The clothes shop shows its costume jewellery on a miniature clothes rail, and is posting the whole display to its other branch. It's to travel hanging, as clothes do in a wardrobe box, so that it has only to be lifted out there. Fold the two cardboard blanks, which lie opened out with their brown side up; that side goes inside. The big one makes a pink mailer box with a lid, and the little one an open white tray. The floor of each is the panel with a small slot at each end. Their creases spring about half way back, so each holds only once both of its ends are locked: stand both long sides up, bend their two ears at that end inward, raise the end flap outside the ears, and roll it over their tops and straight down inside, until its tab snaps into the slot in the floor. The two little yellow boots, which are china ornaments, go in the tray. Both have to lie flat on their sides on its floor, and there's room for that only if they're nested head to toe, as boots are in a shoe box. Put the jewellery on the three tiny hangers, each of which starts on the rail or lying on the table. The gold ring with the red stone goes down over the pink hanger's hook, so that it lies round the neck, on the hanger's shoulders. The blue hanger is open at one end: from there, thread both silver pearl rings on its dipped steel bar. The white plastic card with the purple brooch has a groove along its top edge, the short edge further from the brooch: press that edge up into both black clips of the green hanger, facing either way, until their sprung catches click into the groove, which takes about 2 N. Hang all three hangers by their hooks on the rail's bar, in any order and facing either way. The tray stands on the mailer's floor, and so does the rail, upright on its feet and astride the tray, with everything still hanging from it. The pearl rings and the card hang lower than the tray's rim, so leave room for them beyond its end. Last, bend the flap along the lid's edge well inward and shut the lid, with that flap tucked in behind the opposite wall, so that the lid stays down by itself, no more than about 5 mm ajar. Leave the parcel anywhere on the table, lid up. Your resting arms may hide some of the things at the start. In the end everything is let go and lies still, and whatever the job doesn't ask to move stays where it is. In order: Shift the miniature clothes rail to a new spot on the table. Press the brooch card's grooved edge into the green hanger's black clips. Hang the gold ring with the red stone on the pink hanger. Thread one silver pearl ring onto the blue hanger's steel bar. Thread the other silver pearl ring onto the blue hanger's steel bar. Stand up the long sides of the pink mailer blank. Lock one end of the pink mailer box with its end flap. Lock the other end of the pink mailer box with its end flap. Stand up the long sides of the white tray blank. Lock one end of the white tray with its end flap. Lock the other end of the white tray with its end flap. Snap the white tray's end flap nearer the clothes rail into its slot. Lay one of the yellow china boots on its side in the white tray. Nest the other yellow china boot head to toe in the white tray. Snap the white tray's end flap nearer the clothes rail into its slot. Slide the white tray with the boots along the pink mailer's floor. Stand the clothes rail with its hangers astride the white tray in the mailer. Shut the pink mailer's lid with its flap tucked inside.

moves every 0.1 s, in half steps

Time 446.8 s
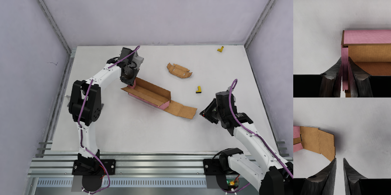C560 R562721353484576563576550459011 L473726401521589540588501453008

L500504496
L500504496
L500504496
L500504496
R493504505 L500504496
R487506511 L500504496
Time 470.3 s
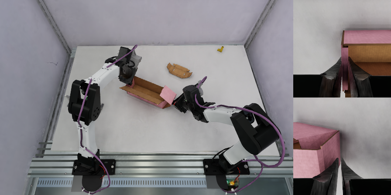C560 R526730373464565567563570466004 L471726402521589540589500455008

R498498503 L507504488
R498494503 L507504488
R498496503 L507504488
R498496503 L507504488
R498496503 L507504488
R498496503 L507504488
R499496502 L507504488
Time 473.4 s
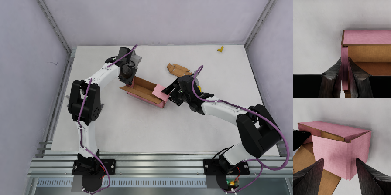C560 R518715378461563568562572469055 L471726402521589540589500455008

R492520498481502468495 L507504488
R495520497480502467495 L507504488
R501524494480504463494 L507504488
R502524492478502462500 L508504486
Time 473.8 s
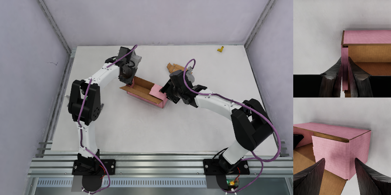C560 R516716380469571564570562464051 L471726402520589541589500455008

R503526490479502460495 L510504487
R502526489479500460500 L510504487
R503526488479500460495 L511504485496504502492
R504526486478500462500 L512504484496504502492
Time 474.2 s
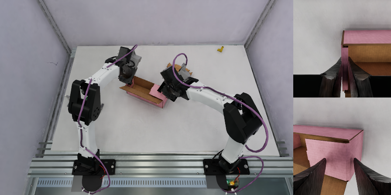C560 R515718381485581556580543459046 L470726403519589541590501456008

R506528485478500462500 L511504485495504501492
R506530485478500462500 L512504484495504501492
R509534484480500463494 L512504484496504500492
R511538481480500463494 L512504484496504500492
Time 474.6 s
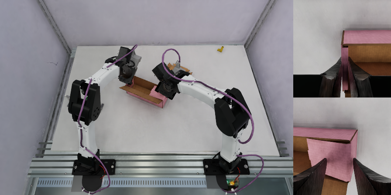C560 R515719381497586550585529457045 L470726403519589541590501456008

R511534481484502472495 L512504484496504500492
R511538481484502472494 L512504484495504501492
R511542481482502471494 L512504484495504501492
R511538481483502474500 L511504485496504500492
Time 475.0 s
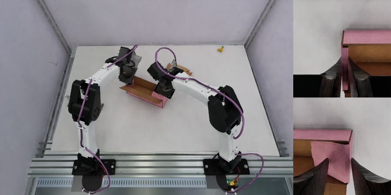C560 R516721381507589546588517456038 L470726403519589541590502456008

R510536483486502480500 L512502488
R511530481491502488500 L512502488
R510524483492502490500 L512502488
R508520482493502492500 L512502488
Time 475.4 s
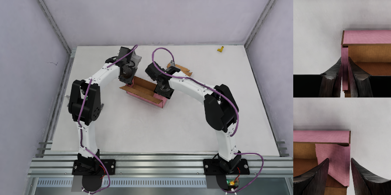C560 R516723381511589544589511455037 L470726403519589541590502456008

R508520482493502492500 L511502490
R508520482492502493500 L512502488
R509518484492500493500 L512502488
R509512484493500496500 L512502488
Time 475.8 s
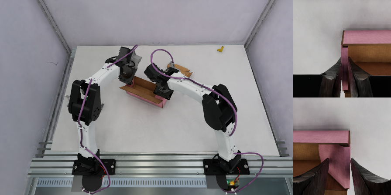C560 R516725380513589543588509454036 L470726403519589541590502456008

R510506487495500497500 L511502490
R509502489 L511502490
R509502489 L512502488
R509502489 L512502488
R509502489 L511502490
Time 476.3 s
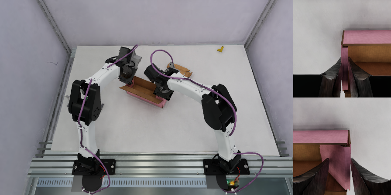C560 R516726379514590542588508454036 L470726403519589541590502456008

R508500491 L511502490
R506496494 L511502490
R506494497 L508502491
R505494499 L505502491
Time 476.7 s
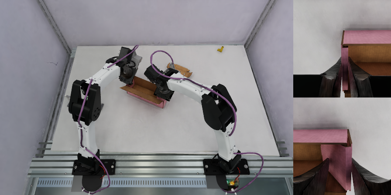C560 R516726378514590541588507454036 L471726402519589541589502455008

R504494500 L505502491
R502494501 L505502491
R501492503 L505502491
R501492503 L505502491
R501492503 L505502491
R501492503 L505502491
R501492503 L505502491
R501492503 L505502491
R501494503 L505502491
R501496503 L505502491
R501496503 L505502491
L505502491
L504502493
R503500502499500497495 L504502493
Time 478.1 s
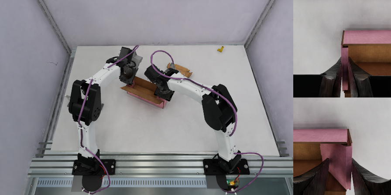C560 R516726378514590541588507454036 L471726402519589541589502455008

R504504500499500495495 L504502493
R507506500498500492491 L504502493
R506508501496500491494 L502502492
R506510501496500491491 L504502493
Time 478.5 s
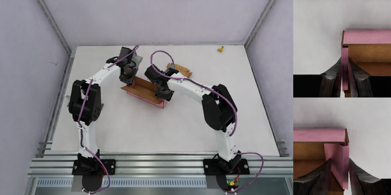C560 R517726377515591540589505454027 L471726402519589541589502455008

R505512503497500489494 L502502492
R505516503497500489491 L502502492
R504516505498500492494 L501502494
R504518505498500492491 L501502494
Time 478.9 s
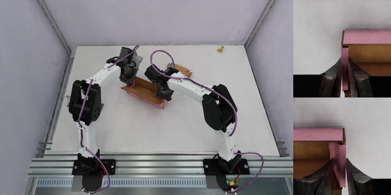C560 R518725377517591539589503454019 L471726402519589541589502455008

R503518506500500493494 L501502494
R504520505500500493492 L501502494
R504520505500500496495 L501502494
R504520505500500496486 L501502494
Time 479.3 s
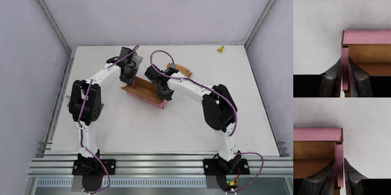C560 R519725376518591538589502454012 L471726402519589541589502455008

R504520505499500495488 L501502494
R503520506500500496492 L501502494
R501520505500500496492 L501502494
R501520505500500496492 L501502494
R501518505 L501502494
R501518505 L501502494
R501518505 L501502494
R501518505 L501502494
R501518505 L501502494
R501516505 L501502494
R501516505 L501502494
R501516505 L501502494
R501516505 L501502494
R501516505 L501502494
R501518505 L501502494
R501516505 L501502494
R501516505 L501502494
R501516505 L501502494
R501516505499500497526 L501502494
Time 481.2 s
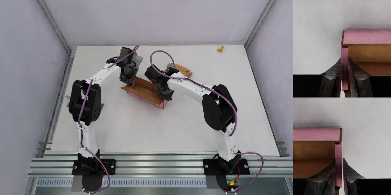C560 R519725376518591538589501454009 L471726402519589541589502455008

R501516505499500497526 L501502494
R502496504499500497524 L501502494
R501456498 L501502494
R498414499 L501502494
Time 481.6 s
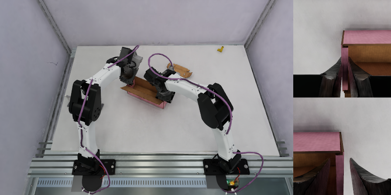C560 R519731377521591537589497455033 L471726402519589541589502455008

R497394501504502505500 L501502494
R499386497504502505500 L501502494
R505386491 L501502494
R509408484 L501502494
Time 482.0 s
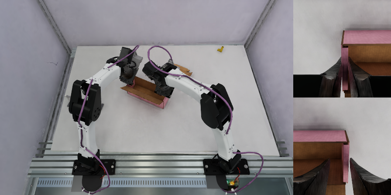C560 R518720379520590539589499455033 L471726402519589541589502455008

R512428484 L501502494
R513448482 L501502494
R509452484 L501502494
R504452489501502505500 L501502494
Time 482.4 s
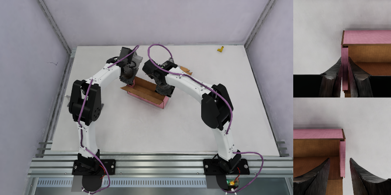C560 R519718378522590537589497455033 L471726402519589541589502455008

R503452490503502506500 L501502494
R501452494503502506500 L501502494
R500458496505502507500 L501502494
R497468498503502506500 L501502494
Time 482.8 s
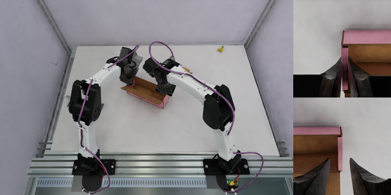C560 R519714377521590538589498455033 L471726402519589541589502455008

R497486498 L501502494
L501502494
R497512498 L501502494
R497512498 L501502494
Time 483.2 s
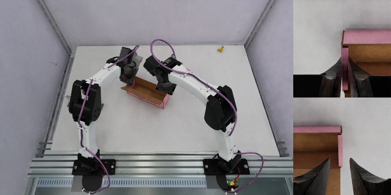C560 R519711377520590539589500454033 L471726402519589541589502455008

R497512498 L501502494
R498512499 L500502493
R498512499 L501502494
R498512499 L501502494
R499512497 L501502494
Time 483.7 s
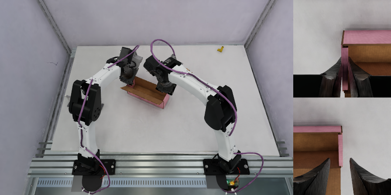C560 R519711377520590539589501454033 L471726402519589541589502455008

R499512497 L501502494
R501510498 L501502494
R508496514498486508507 L501502494
R514482531498474515507 L501502494
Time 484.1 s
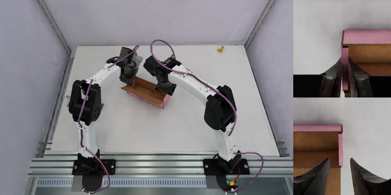C560 R519712377518591537590500456037 L471726402519589541589502455008

R524492565500450532520 L501502494
R533494598504434549515 L501502494
R535496615518418557523 L501502494
R521490623534408561513 L501502494
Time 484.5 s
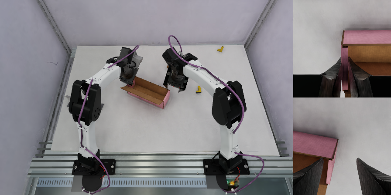C560 R529718388495595532596513474061 L471726402519589541589502455008

R507488620555400557520 L502472489
R498480619570396555511 L502440485
R499470620582398550516 L509436457494496499492
R505458623592402549510 L513434434494488499492
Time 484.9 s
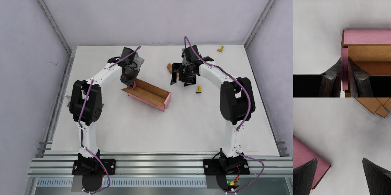C560 R535725398464586536593535509078 L473726398519591536588501453009

R507458622603408537507 L515438419498478499492
R512474614608414526500 L514440409504472498492
R517492602611420516500 L511440409506466497492
R520492597613424513500 L508442419509462496492
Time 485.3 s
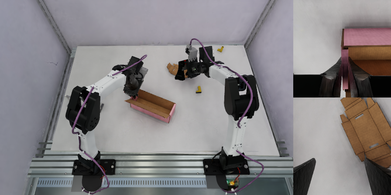C560 R540725413437562547576536553084 L477725380514595528590500456008

R519490590609432512500 L506442427515460495492
R520490581604438512500 L505444431519460495492
R506478557580454510500 L505444431522460494492
R494468534559466507500 L506444434525460494492
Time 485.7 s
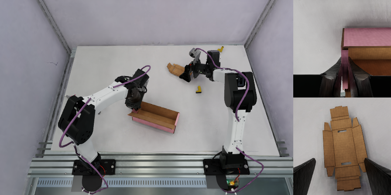C560 R545732424422540548557514581084 L480725359507596525595501468009

R487454518542478504500 L501446438526458492492
R487450514533484503500 L498446441528458491492
R491458511526488503500 L494450439531456490492
R492462509521490503500 L494452439531458490492
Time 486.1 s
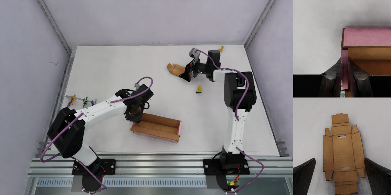C560 R544729426419535547552507585084 L480724342503596529598504478009

R493466508519492504500 L494454439532456489492
R497474505513496501500 L494456439532456489492
R500480504509498501500 L496470472528462488492
R502488501 L497484505526468487492
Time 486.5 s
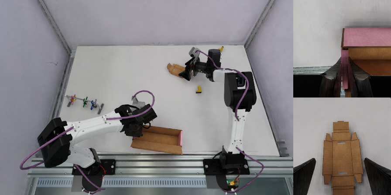C560 R543727426417531547549502587084 L480724327499594534599506488009

R503490499 L499498534521474487492
R503492499 L500506544523480488492
R503494499 L505500547523484488492
R503494499 L504498549522486490492
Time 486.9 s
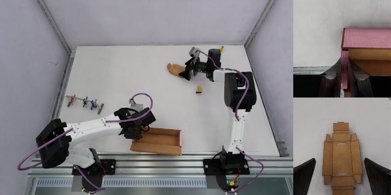C560 R543726426417530547549501587084 L479726326499594534600504492009

R503496499 L504500549521486492492
L506504550520486493492
R503504499 L504502549520486493492
R503506499 L504502549520486493492
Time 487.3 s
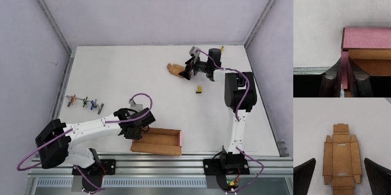C560 R543725426417530547549501587084 L479726326500594535600503492009

R503506499 L506498550521486492492
R502506501 L506498550521486492492
R502504501 L506498550521486492492
R502504501 L506498550521486492492
R502504501 L506500550520486493492
R502504501 L506500550520486493492
R502504501 L506498550520486493492
L506498550521486492492
L506498550521486492492
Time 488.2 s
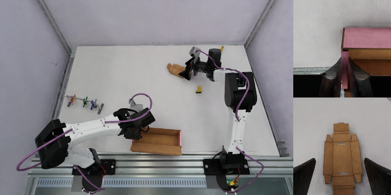C560 R543725426417530547550501587084 L479726326500594535600503491009

L506498550521486492492
L506498550520486493492
R500500500 L500500500500500500492
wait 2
L500500507
L500486507
L500474507
L499472518503494499492
L497472526503490499492
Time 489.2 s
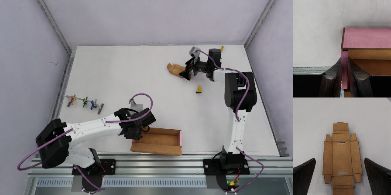C560 R543726426417531547550501587084 L479726326499594534600504492009

L494474538503486499492
L492476549504484498492
L490478557504482498492
L489478563508480498492
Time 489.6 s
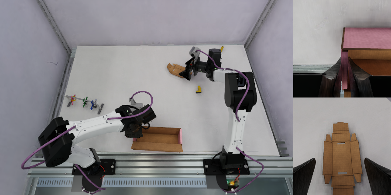C560 R543726426417531547550501587084 L479726326498595530600503494009

L489480563513482498492
L489480558514486499492
L491480555517488498492
L490486552519488499492
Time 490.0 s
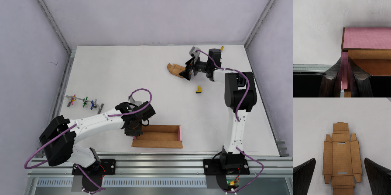C560 R543726426417531547550501587084 L479726328498596527600503497009

L490490552519490499492
L490494552519490499492
L489500551519490499492
L487504550518490501492
L487508550518490501492
L487508550518490501492
L487508550518490501492
L487508550518488501492
L489506551518488501492
L489506551518488501492
L489504551519488499492
L489502551519490499492
L489504551519488499492
L489506551518488501492
L489506551518488501492
L489504551519488499492
L489502551519488499492
L489504551519488499492
L489506551518488501492
L500500500500500500492
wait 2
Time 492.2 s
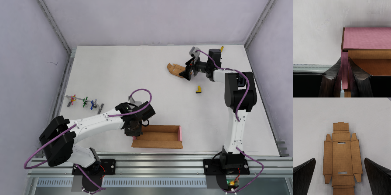C560 R543726426417531547550501587084 L479726328498596527600503497009

L499500509
L499502509
L499502509
L498486508505494499492
L498472508510490499492
L497462510512488500492
L495452513513488501492
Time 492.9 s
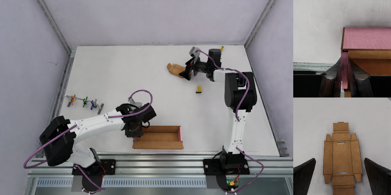C560 R543726426417531547550501587084 L479726326497596527600503499009

L493454528514490499492
L489456542514492499492
L490462552515494497492
L493462552515494497492
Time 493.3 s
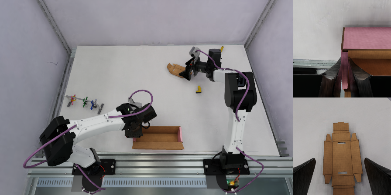C560 R543726426417531547550501587084 L479725325496596526600505500009

L494464554515494497492
L494464557516494496492
L492466560516494496492
L493466563518492497492
